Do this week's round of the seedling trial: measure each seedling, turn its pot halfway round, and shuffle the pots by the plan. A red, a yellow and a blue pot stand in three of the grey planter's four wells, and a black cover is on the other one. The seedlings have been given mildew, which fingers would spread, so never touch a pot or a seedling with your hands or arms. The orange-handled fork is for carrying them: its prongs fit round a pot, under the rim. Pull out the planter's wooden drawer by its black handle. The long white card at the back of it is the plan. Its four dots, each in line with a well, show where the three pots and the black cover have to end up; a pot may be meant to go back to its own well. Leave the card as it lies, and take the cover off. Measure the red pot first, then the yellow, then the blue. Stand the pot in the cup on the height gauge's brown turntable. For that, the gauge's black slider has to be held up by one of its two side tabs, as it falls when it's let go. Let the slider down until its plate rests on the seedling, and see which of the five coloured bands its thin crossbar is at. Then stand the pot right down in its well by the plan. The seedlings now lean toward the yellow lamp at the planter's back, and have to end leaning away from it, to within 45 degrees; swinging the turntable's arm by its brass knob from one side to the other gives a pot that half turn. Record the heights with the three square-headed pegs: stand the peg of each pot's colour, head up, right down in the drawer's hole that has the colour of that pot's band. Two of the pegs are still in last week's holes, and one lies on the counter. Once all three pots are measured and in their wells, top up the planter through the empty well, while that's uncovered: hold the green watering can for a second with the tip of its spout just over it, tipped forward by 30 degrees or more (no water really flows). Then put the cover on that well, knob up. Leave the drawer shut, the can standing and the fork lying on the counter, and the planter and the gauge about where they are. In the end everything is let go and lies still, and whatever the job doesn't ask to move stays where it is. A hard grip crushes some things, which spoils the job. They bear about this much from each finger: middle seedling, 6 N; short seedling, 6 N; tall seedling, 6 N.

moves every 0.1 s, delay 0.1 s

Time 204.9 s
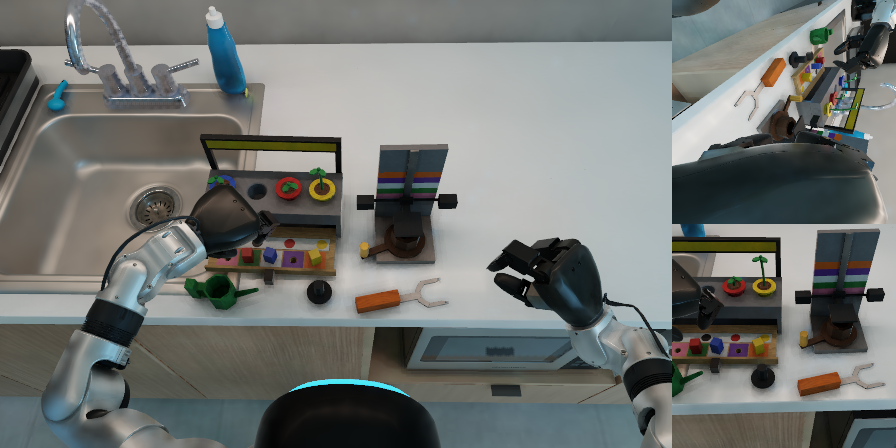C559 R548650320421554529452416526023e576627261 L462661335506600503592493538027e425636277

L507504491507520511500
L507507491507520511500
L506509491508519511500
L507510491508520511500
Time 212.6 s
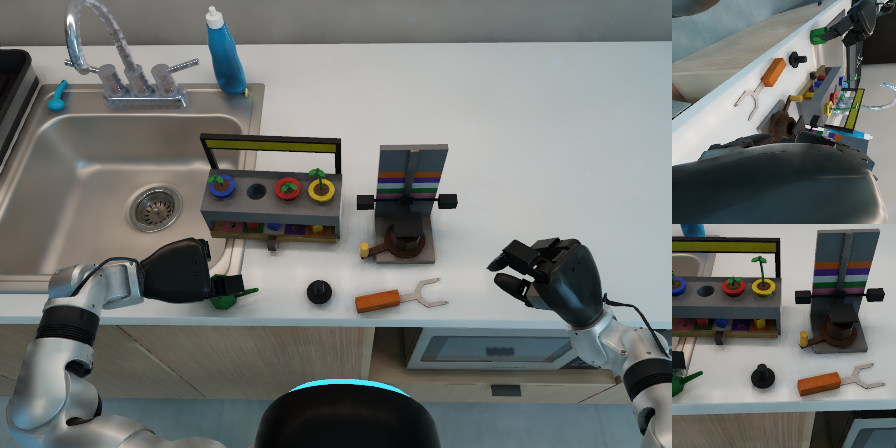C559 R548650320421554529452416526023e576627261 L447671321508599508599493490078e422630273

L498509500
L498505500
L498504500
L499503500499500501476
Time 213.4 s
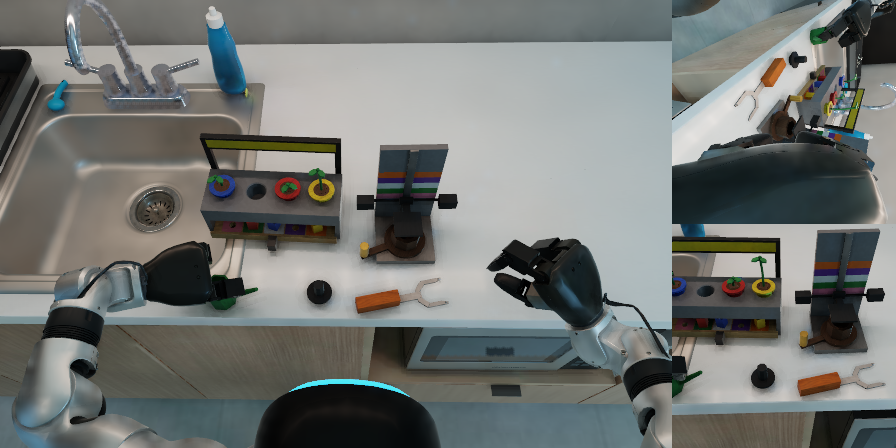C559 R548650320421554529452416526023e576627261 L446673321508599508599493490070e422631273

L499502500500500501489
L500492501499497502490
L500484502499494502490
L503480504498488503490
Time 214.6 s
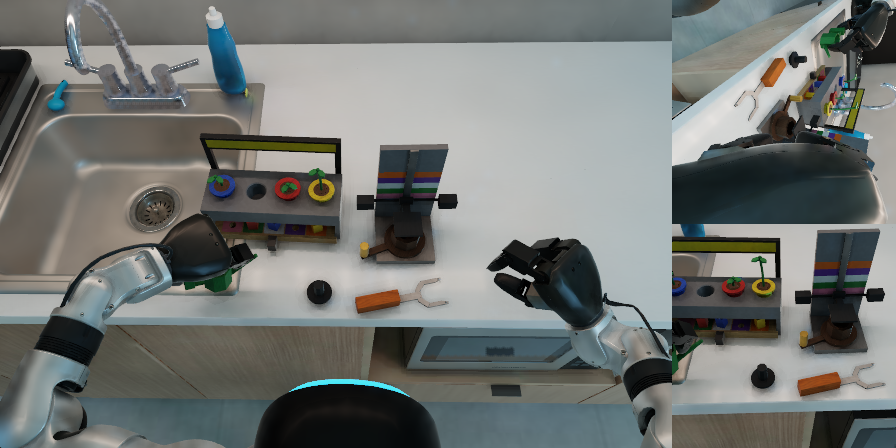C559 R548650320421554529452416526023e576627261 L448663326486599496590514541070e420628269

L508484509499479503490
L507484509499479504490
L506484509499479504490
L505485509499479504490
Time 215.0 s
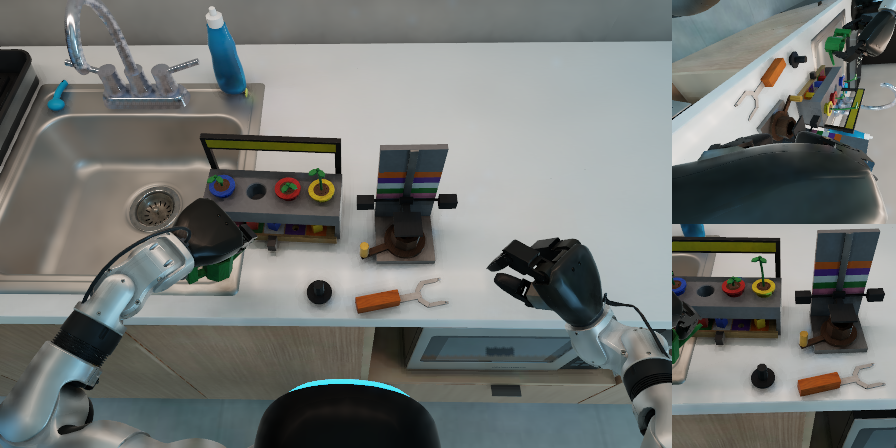C559 R548650320421554529452416526023e576627261 L450659330482598489576521561070e422629273

L504487508498479505490
L503486508498479506490
L502486508499479507490
L501487509499479507490
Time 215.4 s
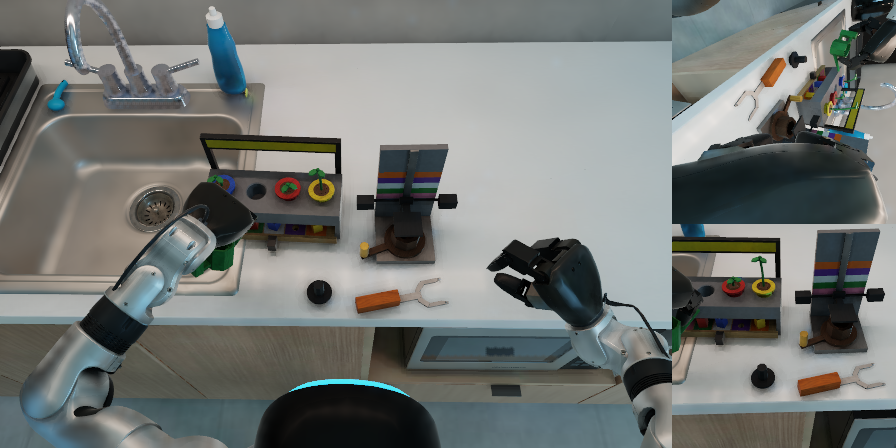C559 R548650320421554529452416526023e576627261 L452656332479596481560528575070e425630278

L501487509499478507490
L499491507500485504490
L498494504501492502490
L497496502502498501490
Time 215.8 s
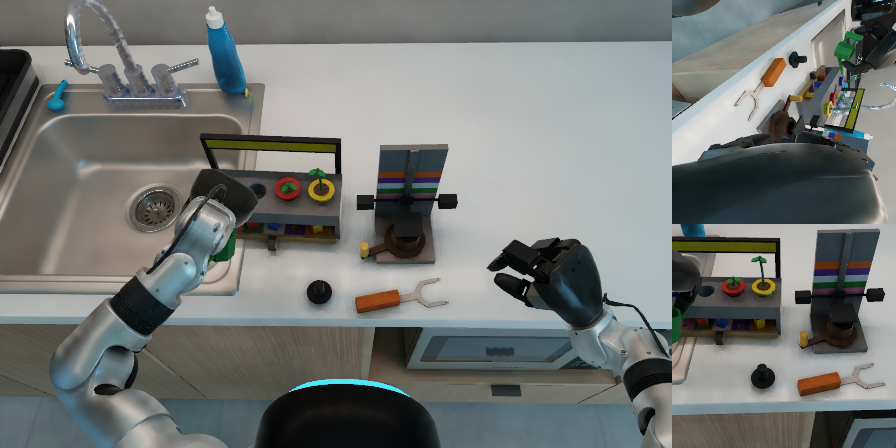C559 R548650320421554529452416526023e576627261 L452654334478594474544533583070e429630283

L499496502
L500495503
L500495503
L500496502
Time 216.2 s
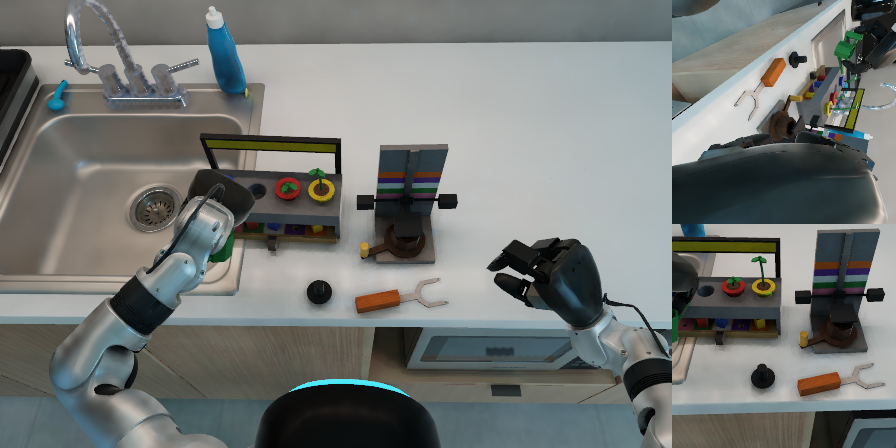C559 R548650320421554529452416526023e576627261 L452654334477594475544533584070e429630283

L500497502
L501497501
hold
hold
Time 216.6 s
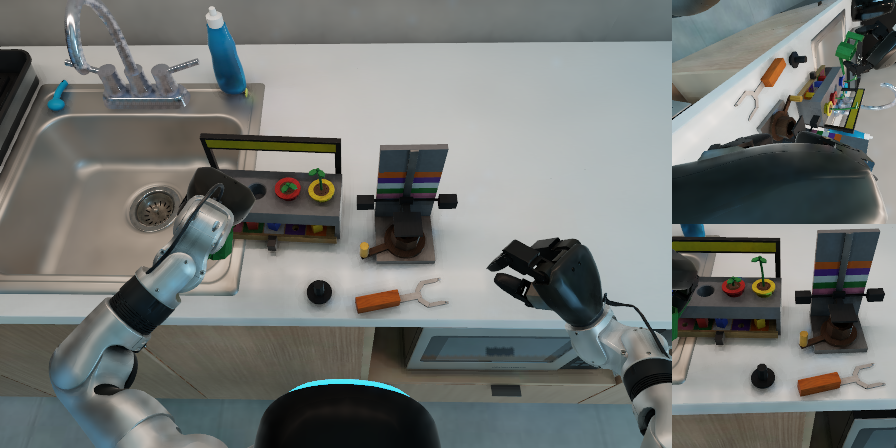C559 R548650320421554529452416526023e576627261 L452653334477594476544532584070e430629284

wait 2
L504498508494498503490
L508497515489496505490
L508499518485494507490
L503503515484493507490
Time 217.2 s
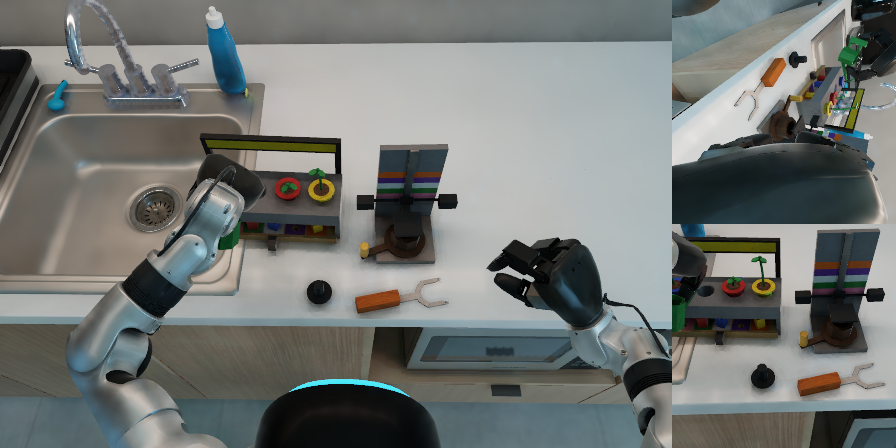C559 R548650320421554529452416526023e576627261 L456650339475592469541539582070e435627289

L501503512486494507490
L499504506490496505490
L499504504492498503490
L501502505493498503490
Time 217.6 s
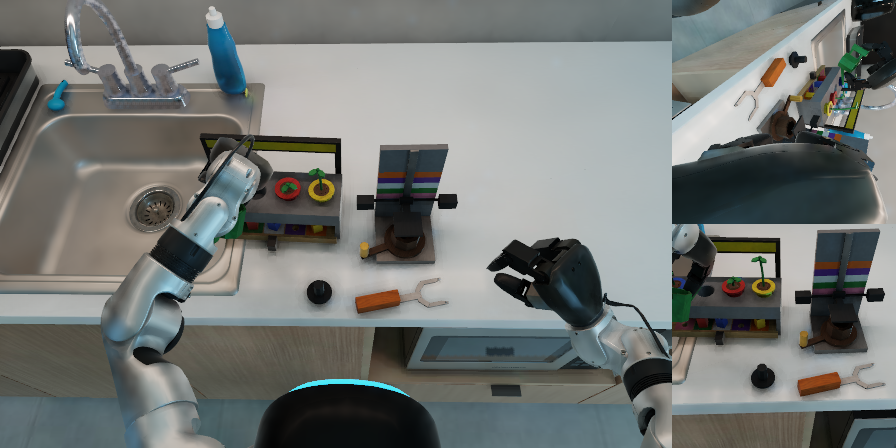C559 R548650320421554529452416526023e576627261 L456651342472586457533551579070e443624295

L504500506493499503490
L502501506493498503490
L501501506493498503490
L502501506493498502490
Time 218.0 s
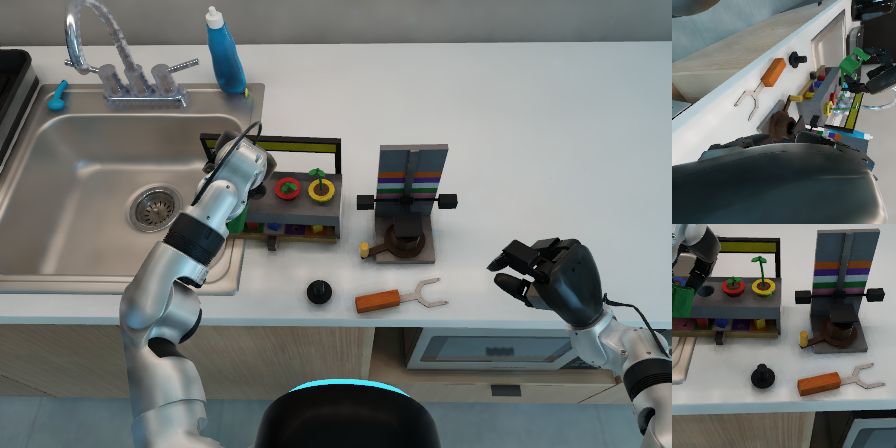C559 R548650320421554529452416526023e576627261 L457650345470582451530557577070e448622297

L501502503495499502490
L499503500497500501490
L499502499
hold
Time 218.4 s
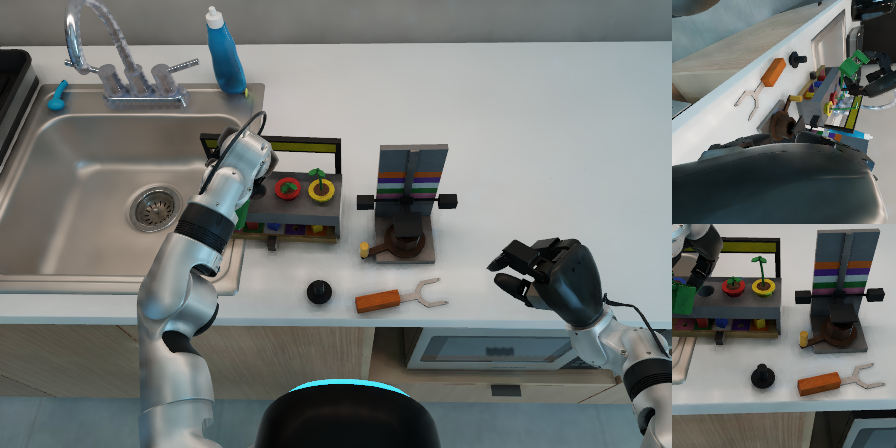C559 R548650320421554529452416526023e576627261 L457650346470580448528559576070e452621298

L501502499
L501502499
hold
hold
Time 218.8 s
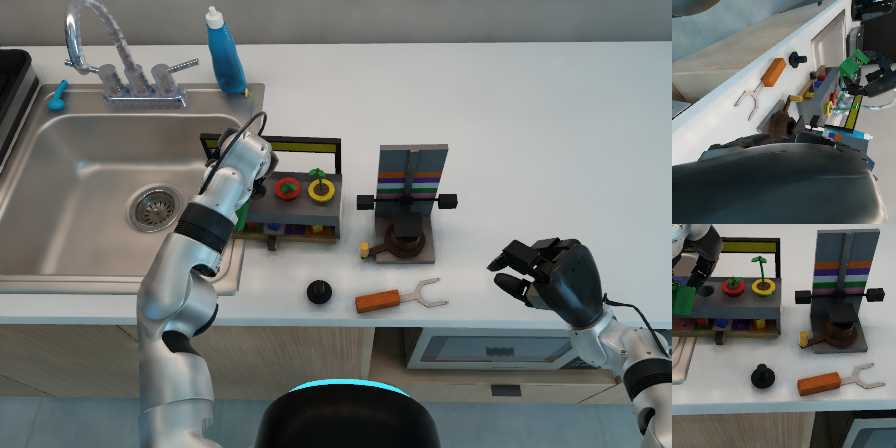C559 R548650320421554529452416526023e576627261 L457650346469580448528560575070e452621298

hold
hold
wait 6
L495502490507502497490
L490504481513505494490
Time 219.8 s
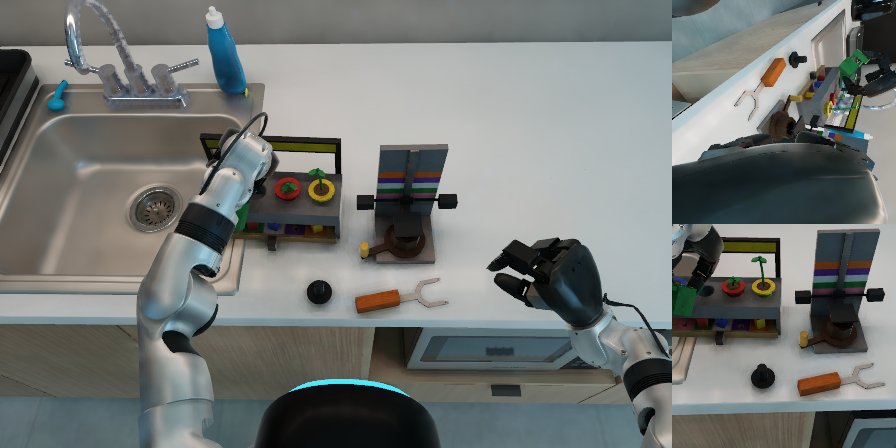C559 R548650320421554529452416526023e576627261 L455652344470581450529558576070e445623295

L490504475518508490490
L500502477519513489490
L501501482517516488490
L500502485514519488490
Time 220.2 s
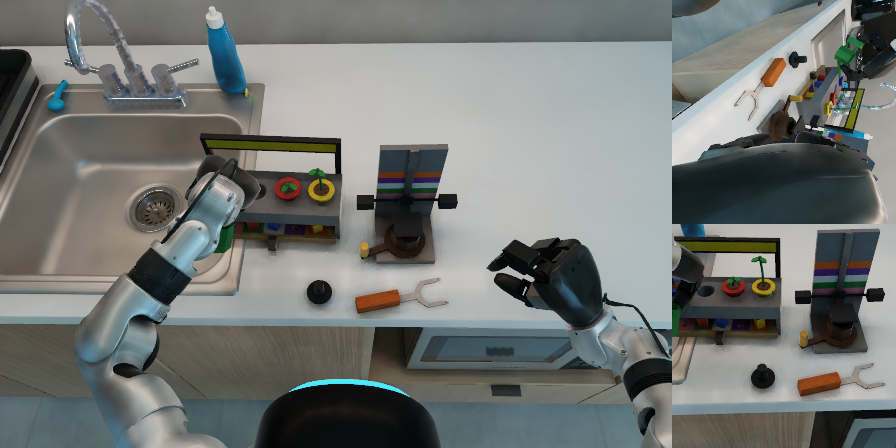C559 R548650320421554529452416526023e576627261 L451655336473590467543542580070e432628287

L500503488512520489490
L499504489510521490490
L500504491508522490490
L499505492507522490490
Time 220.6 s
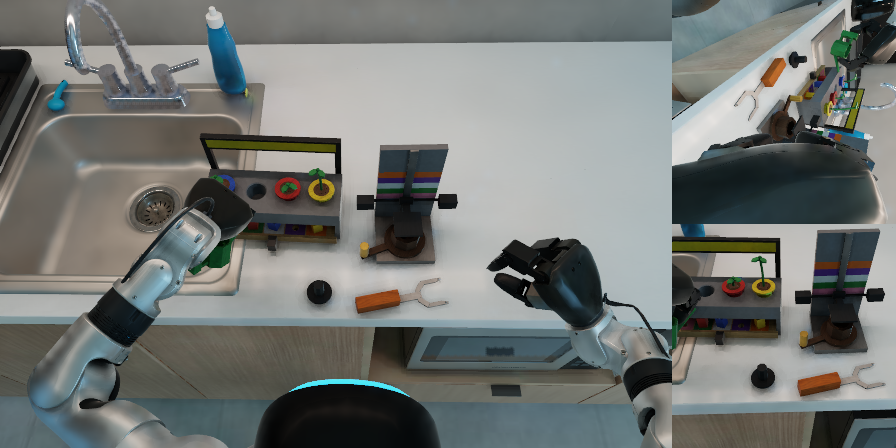C559 R548650320421554529452416526023e576627261 L450658331478596484568526569070e423629276

L499506492506522491490
L498506492506522491490
L496507493505521492490
L496508493505521492490
